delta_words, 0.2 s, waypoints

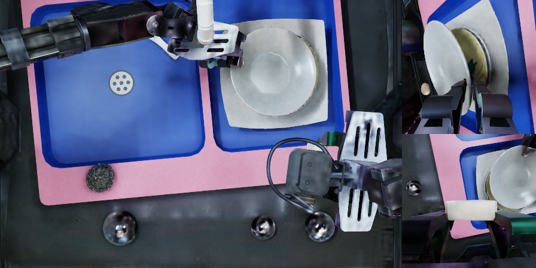R 182 598 -41, -26 96 10, 8 -8 99, 35. L 72 749 126, 67 73 -17, -72 69 13, 4. Camera 859, 1 100 -1, 100 -1 0

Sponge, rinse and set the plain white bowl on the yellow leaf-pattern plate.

R right 6 down 19 near 4 tipnear 1 ccw 2 tipright 8 close 35 L right 21 down 10 away 2 tipaway 1 tipright 1 close 4
